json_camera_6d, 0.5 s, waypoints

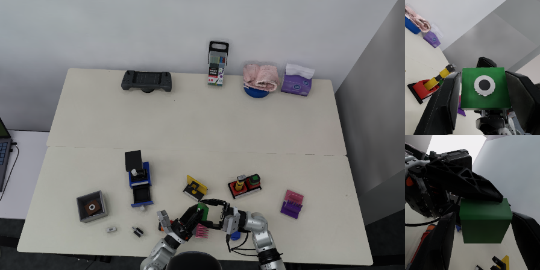R -2 231 927, -98 -19 -3, 19 -98 -4, 53. L -13 226 924, 65 -75 11, 28 10 -95, 44. Camera 1099, 1 -47 -88
{"right": {"position": [-0.002, 0.231, 0.927], "rotation": [0.017, 0.044, -0.999, 0.193, -0.980, -0.040], "gripper": 0.053}, "left": {"position": [-0.013, 0.226, 0.924], "rotation": [-0.708, -0.648, -0.280, 0.283, 0.103, -0.954], "gripper": 0.044}}

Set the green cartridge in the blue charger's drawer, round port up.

{"right": {"position": [0.029, 0.238, 0.929], "rotation": [0.016, 0.043, -0.999, 0.192, -0.981, -0.039], "gripper": 0.054}, "left": {"position": [-0.014, 0.225, 0.922], "rotation": [-0.708, -0.650, -0.277, 0.279, 0.103, -0.955], "gripper": 0.000}}
